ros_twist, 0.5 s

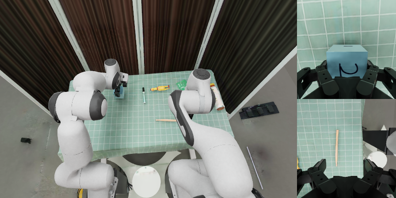R 326 -251 293, -2 1 -100, -100 1 2, 85. L 603 179 64, 0 1 -100, -100 5 0, 66. Camera -89 -41 1178, 49 0 -87, -2 -100 -1

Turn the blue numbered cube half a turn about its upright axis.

right_twist: {linear: {x: 0.000, y: 0.000, z: 0.000}, angular: {x: 0.00, y: 0.00, z: 0.00}}
right_gripper: {position: 0.085}
left_twist: {linear: {x: 0.000, y: 0.000, z: 0.001}, angular: {x: 0.00, y: -0.01, z: 0.55}}
left_gripper: {position: 0.026}
